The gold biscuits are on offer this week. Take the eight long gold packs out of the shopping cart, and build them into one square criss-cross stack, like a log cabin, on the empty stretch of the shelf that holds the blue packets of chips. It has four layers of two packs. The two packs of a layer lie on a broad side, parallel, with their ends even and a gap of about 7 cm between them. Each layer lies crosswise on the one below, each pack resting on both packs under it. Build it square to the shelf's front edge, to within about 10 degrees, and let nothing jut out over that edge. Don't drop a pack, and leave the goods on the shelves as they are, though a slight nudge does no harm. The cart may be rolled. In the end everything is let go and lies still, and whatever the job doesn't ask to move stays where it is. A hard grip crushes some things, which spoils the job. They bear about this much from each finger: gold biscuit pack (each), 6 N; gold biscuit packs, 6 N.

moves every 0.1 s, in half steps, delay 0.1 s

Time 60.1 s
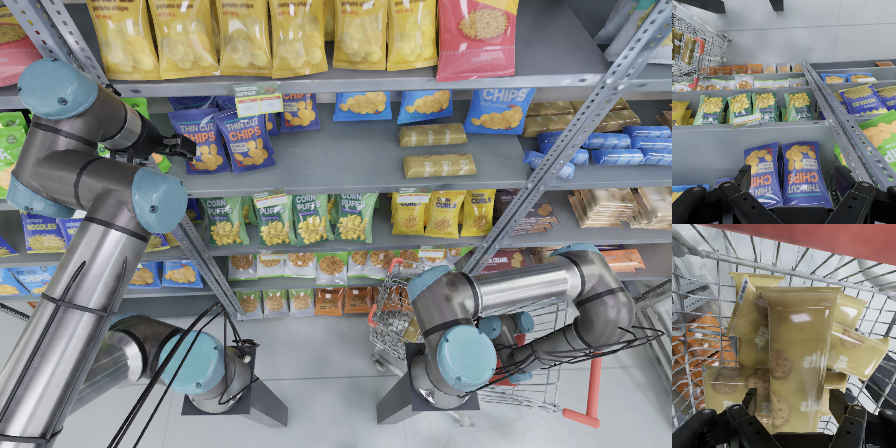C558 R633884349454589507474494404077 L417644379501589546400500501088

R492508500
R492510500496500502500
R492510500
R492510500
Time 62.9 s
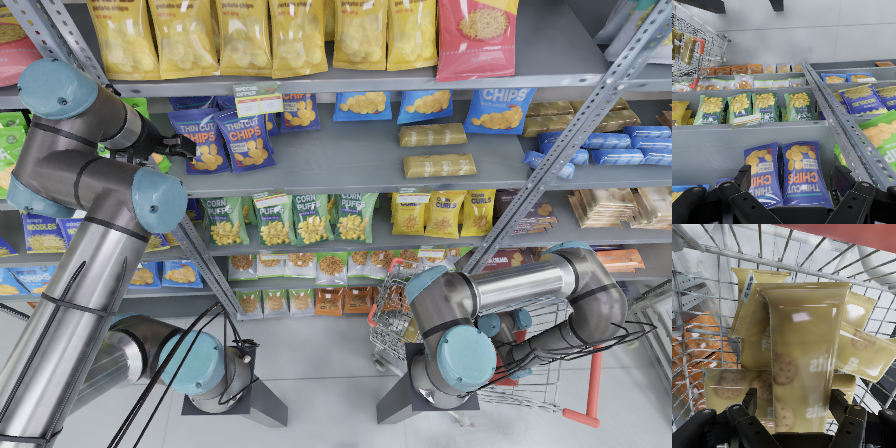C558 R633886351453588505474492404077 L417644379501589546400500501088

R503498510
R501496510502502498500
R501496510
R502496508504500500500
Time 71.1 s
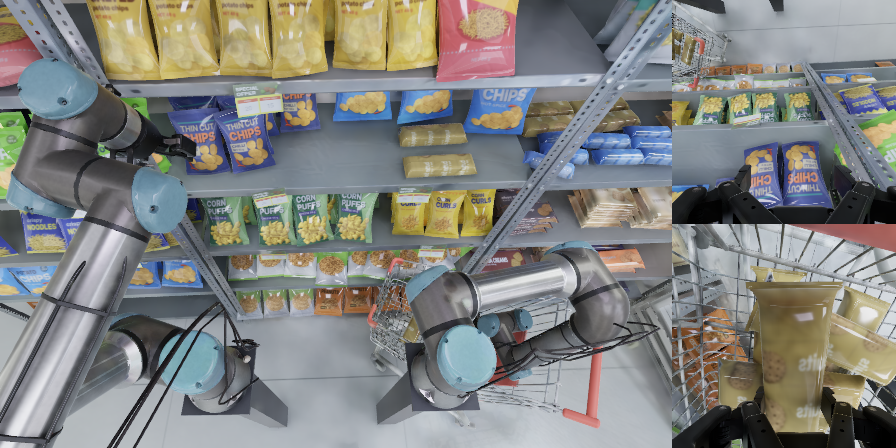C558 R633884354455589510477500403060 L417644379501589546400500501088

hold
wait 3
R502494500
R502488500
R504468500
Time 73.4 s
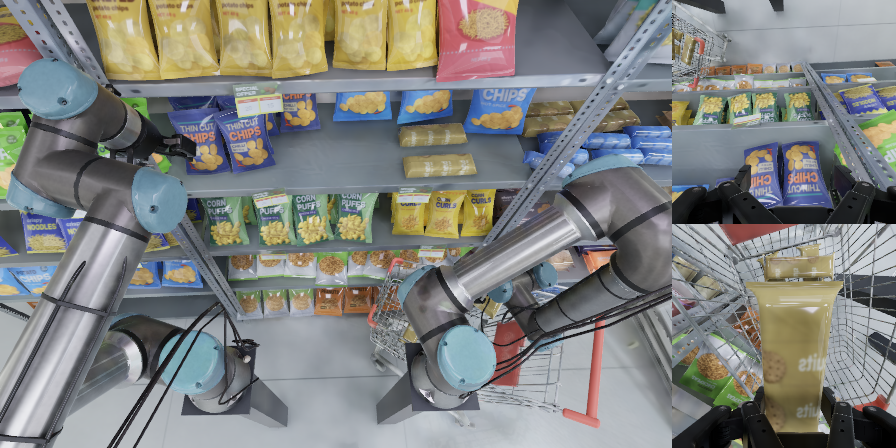C558 R621797371469592523432495427059 L417644379501589546400500501088

R398274545496538494500
R386282542496534494500
R376290540496532494500
R370296537496530496500
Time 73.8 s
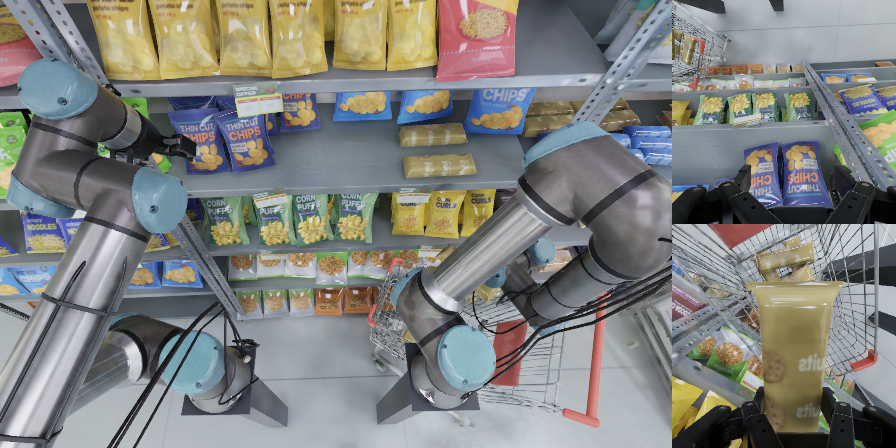C558 R609770377475593526421496439059 L417644379501589546400500501088

R366300535498528496500
R364300533498528496500
R362300533498526496500
R360298535498526496500
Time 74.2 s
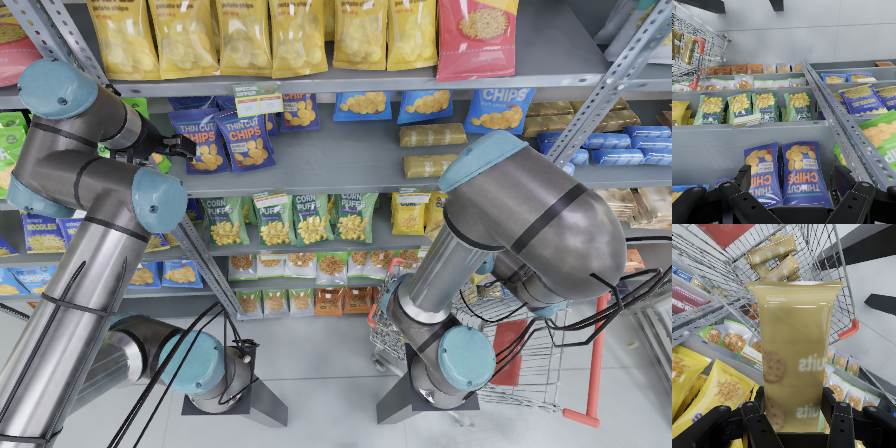C558 R594745382481594528414497449059 L417644379501589546400500501088

R358296539498526494500
R355304551498526494500
R353314563498526496500
R348334584498526496500
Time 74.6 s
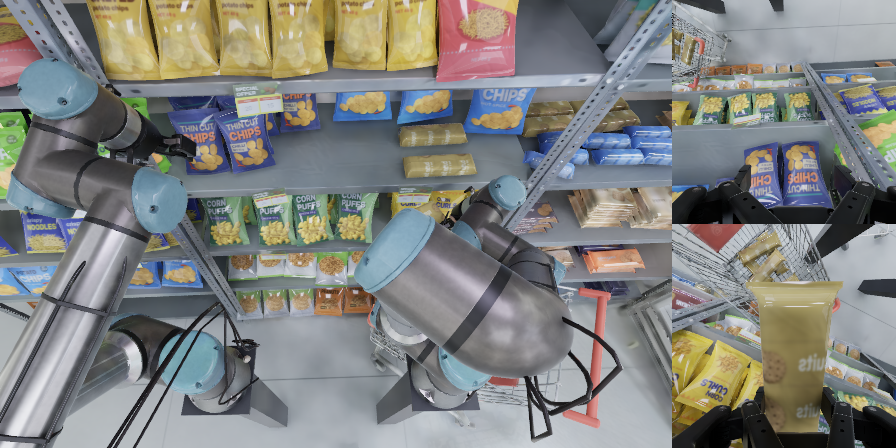C558 R577722388486595528409499458059 L417644379501589546400500501088

R345352602498524498500
R343386624500526498500
R343416638500526500500
R350456645500532500500
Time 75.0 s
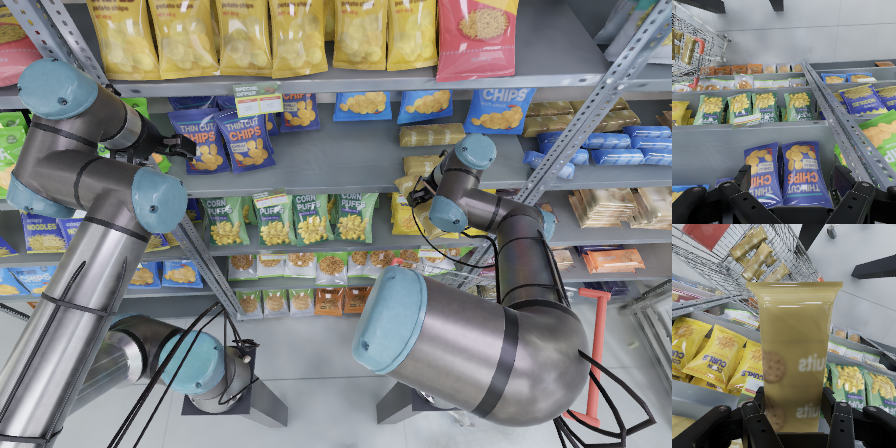C558 R560705400490595529405500468059 L417644379501589546400500501088

R356484647500536500500
R373516636500538500500
R390538625500540500500
R413548604500536500500
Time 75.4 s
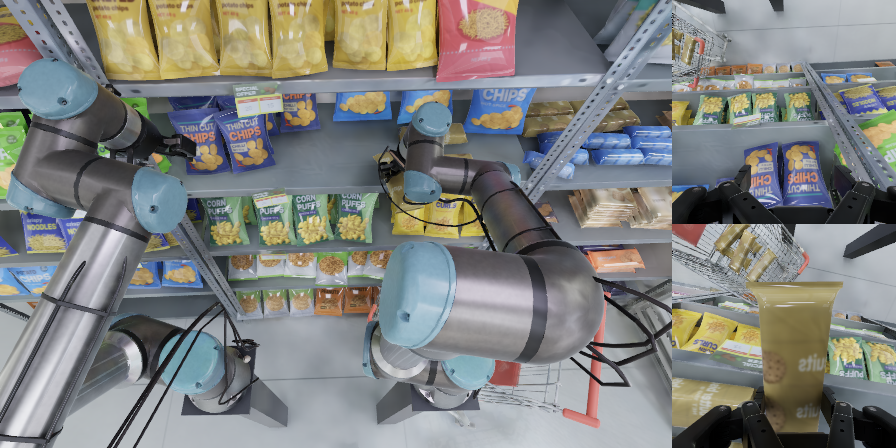C558 R544703417495595530402500483059 L417644379501589546400500501088

R430552585500532500500
R451546562500524500500
R468538544500516500500
R480528529500508500500
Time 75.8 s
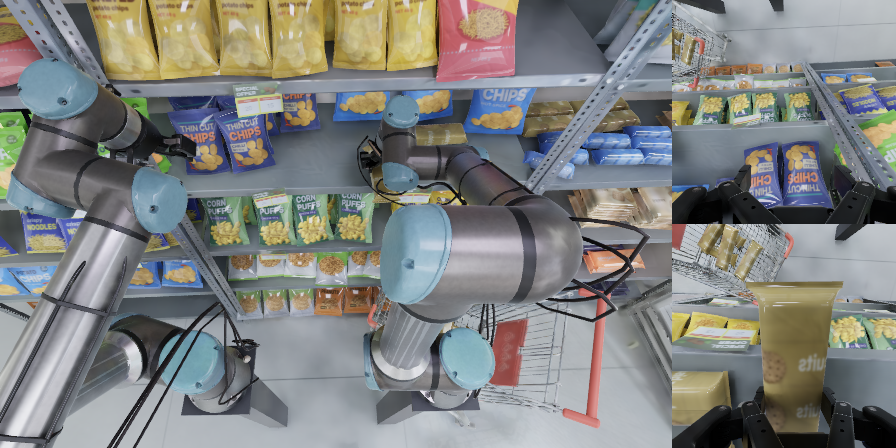C558 R536708427499595531400500495059 L417644379501589546400500501088

R489520517
R493512510
R496508506
R498506504
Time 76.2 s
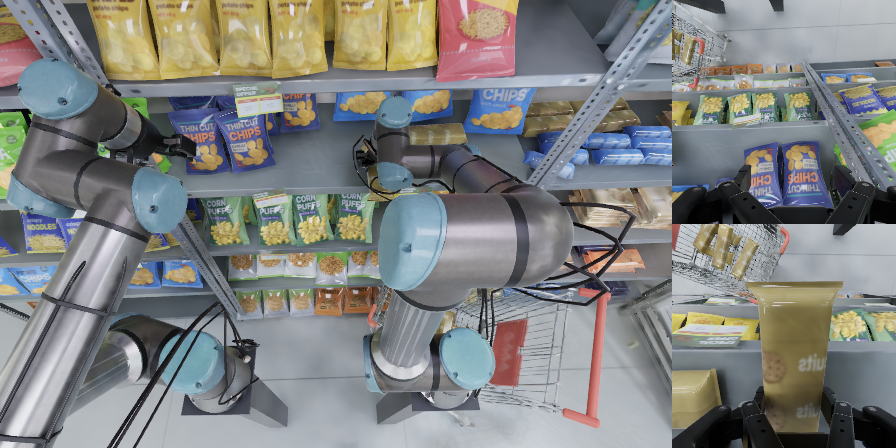C558 R535710429499595531400500497059 L417644379501589546400500501088

R498504502
hold
hold
hold
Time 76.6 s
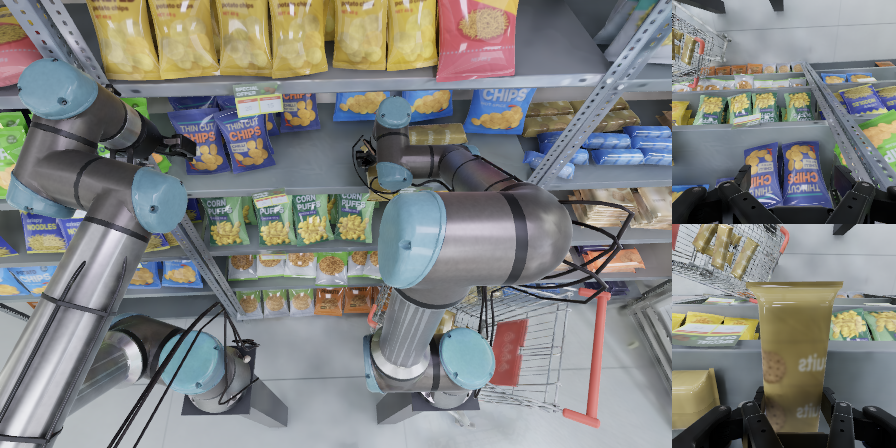C558 R535711429499595531400500497059 L417644379501589546400500501088

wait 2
R500500500500502500513
R500502500500502500513
R500500500506500500513
R500498500512500501513
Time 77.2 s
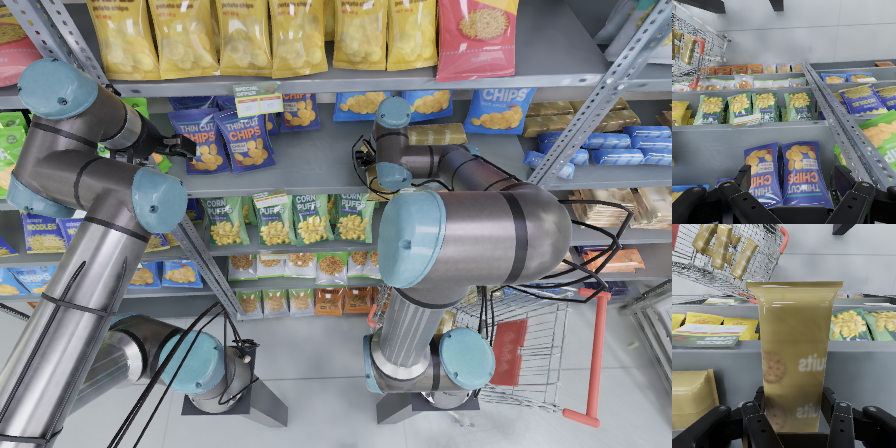C558 R535711430499595531400500497064 L417644379501589546400500501088

R500494500528500501508
R500488500542500502500
R500482502554500503500
R502480502560500503500
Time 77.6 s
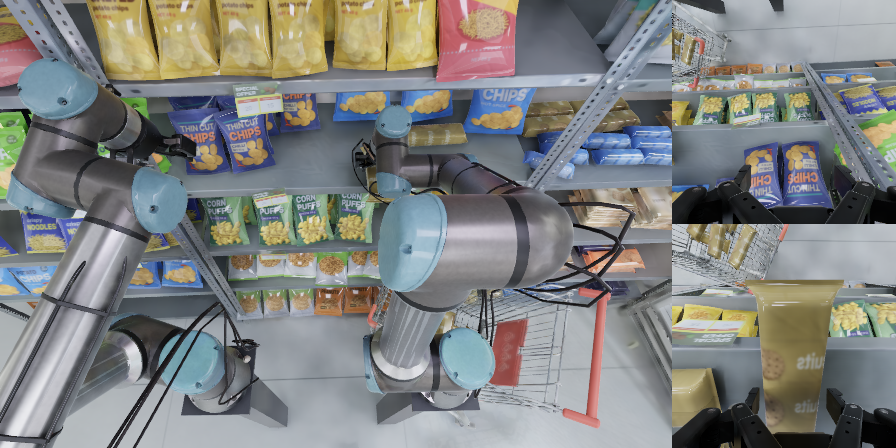C558 R534711430499591542400500497072 L417644379501589546400500501088

R502482500554500503500
R502484500544500502500
R502488498530500502500
R500494498518500501500
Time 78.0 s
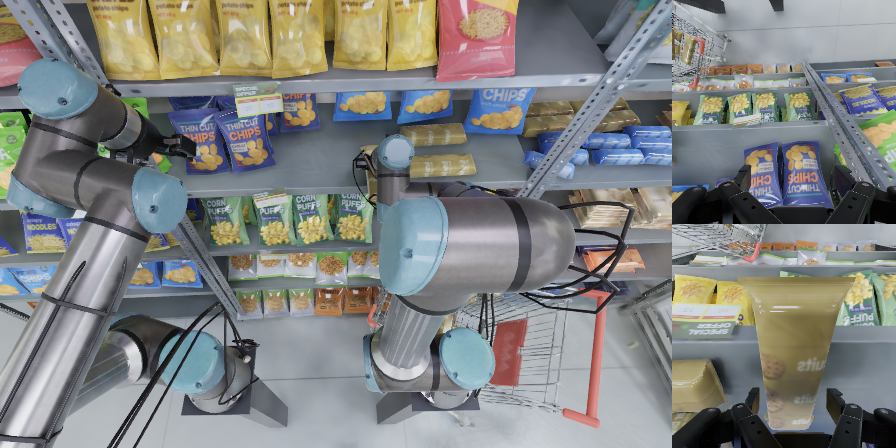C558 R534708430498579561400499497072 L417644379501589546400500501088

R500498498510500501500
hold
hold
hold
